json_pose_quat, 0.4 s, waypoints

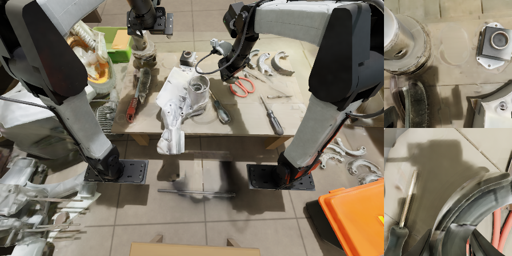R 363 -106 83, 13 15 -98, 68 -73 -2, 31. L 437 160 199, 45 0 -89, 0 -100 -1, 97. Camera -89 2 551, 43 4 -90, 4 -100 -2
{"right": {"position": [0.363, -0.106, 0.083], "rotation": [0.044, -0.927, -0.362, -0.088], "gripper": 0.031}, "left": {"position": [0.437, 0.160, 0.199], "rotation": [0.002, -0.972, 0.001, -0.234], "gripper": 0.097}}

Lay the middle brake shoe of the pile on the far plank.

{"right": {"position": [0.485, -0.053, 0.085], "rotation": [0.022, -0.976, -0.185, -0.113], "gripper": 0.000}, "left": {"gripper": 0.098}}
